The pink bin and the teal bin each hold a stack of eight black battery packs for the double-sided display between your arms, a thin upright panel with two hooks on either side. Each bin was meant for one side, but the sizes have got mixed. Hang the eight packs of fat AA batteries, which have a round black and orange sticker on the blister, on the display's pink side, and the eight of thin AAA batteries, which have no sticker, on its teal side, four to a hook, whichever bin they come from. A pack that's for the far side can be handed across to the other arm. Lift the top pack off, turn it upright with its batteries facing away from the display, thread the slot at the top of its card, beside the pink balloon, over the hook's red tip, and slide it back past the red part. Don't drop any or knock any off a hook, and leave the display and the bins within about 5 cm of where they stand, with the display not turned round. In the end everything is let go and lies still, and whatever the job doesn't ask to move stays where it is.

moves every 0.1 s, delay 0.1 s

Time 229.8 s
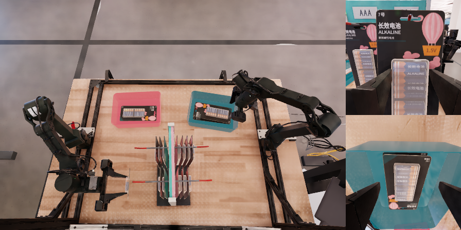C564 R565738370471596504485500401079 L454701278600501501501502400050

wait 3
R499506500500501500500 L502500500500500499490
R499511501501502500500 L503499500
R499514501500503501500 L505499501501499499490
R498514501 L505499501
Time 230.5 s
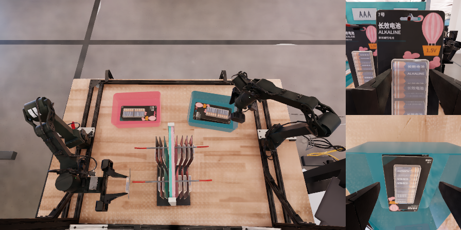C564 R564741370471596505483500401079 L455701277600499501501502400050

R499514500500502500500 L505500500
R499513500500503500500 L506500500
R498513500 L506501501
R496513501 L506501501
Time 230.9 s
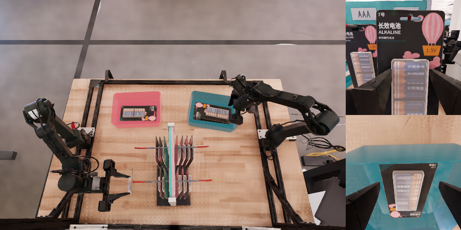C564 R564746370470595506480500402079 L457701278600499502502503400050

R497512501 L505501500
R498510500 L505502500
R498507500 L505502500
R499505500 L506502500
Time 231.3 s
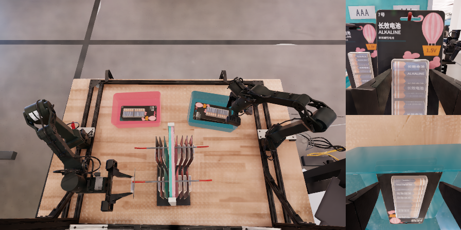C564 R563750371470595506480500402079 L459701278600499502502503400050

R500503500500500499460 L506502500
R500501500500500500460 L507502500
R500501499500500500460 L510501501500500498490
R501501500500500500460 L513501501500500496490
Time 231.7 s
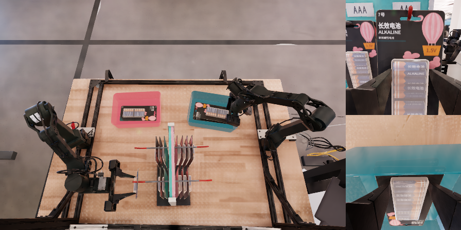C564 R562751371471595507480501402050 L462702278600499502502503400050

R500500500500500500460 L514501501500500495490
R500500499500500500460 L513501500500500495490
L514501500500500495490
L514500500500500495490
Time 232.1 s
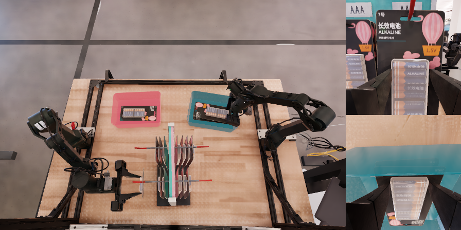C564 R562751371471595507480501402050 L467703278600493502502502400050

R500498500 L514500500500500495490
R500495500 L513501501500500495490
R500490501 L513501501500500495490
R499486501 L514500501500500495490
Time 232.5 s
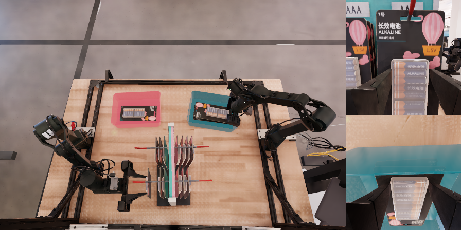C564 R563750371471596507480501402050 L473703278599485502502502400050

R499485501 L514500500500500496490
R499485501 L512500500500500497490
R500490501 L507500500
R500491501 L505500501
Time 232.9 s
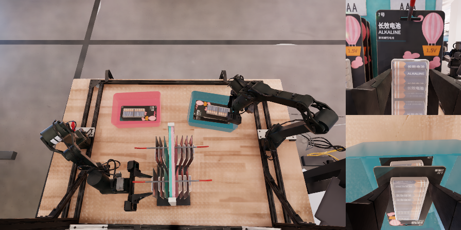C564 R563745371471596507480501402050 L478703278598481502502502400050

R499490500 L504500501
R499489500 L504500500
R499490500
R499491501
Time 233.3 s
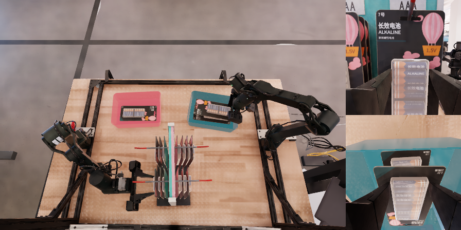C564 R563742371471596507480501402050 L479703278598480502502502400050

R499491501
R500492500
R500493501
R500494500
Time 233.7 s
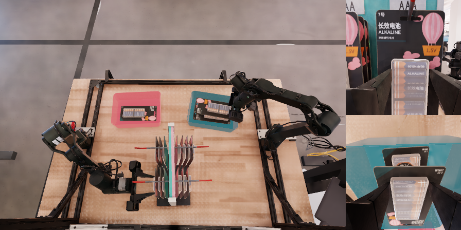C564 R563739371471596507480501402050 L480703278598480502502502400050

R499494500
R499494501
R499494501
R500494500
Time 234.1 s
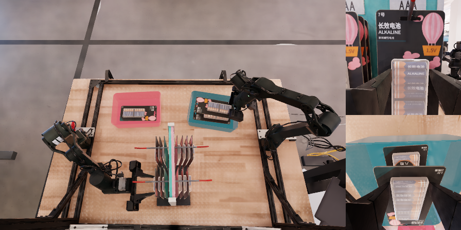C564 R562737371471596507480501402050 L480703278598480502502502400050

R500495500
R499495501
R499494500
R499494500
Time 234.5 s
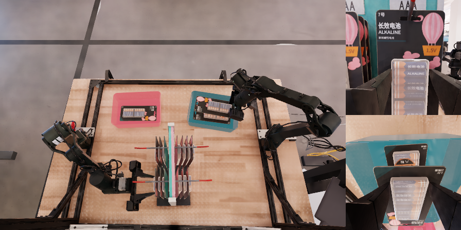C564 R562735371471596507479501402050 L480703278598480502502502400050

R499494500
R500494501
R500495501
R500498500
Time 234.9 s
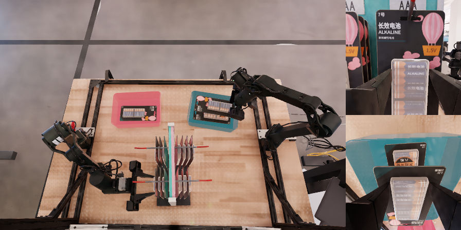C564 R563733371471596507480501402050 L480703278598480502502502400050

hold
hold
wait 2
R497497502503500500490 L499500500500500500530
R496495502505499500490 L500500500500500500530
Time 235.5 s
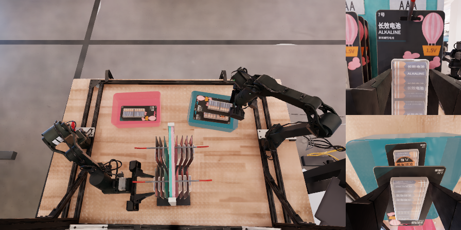C564 R562733371471595507480501402050 L480703278598480502502502400051

R496494502507498500490 L500500500500500500526
R496494503507498500490 L500500500500500500507
R495495503507498499490 L494500500
R494494504508498499490 L488500500500500501500
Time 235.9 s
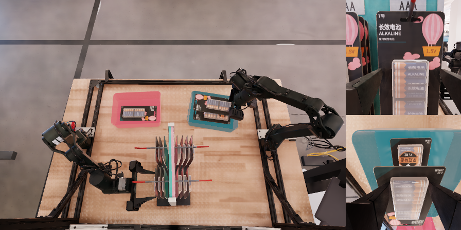C564 R561730372471595515482510402050 L479703278598480501502502400079

R495494503507499500490 L488501500
R495495503506499500490 L489501500
R496495503506499500490 L488501500500500501500
R495495502506498500490 L489501505499499502500
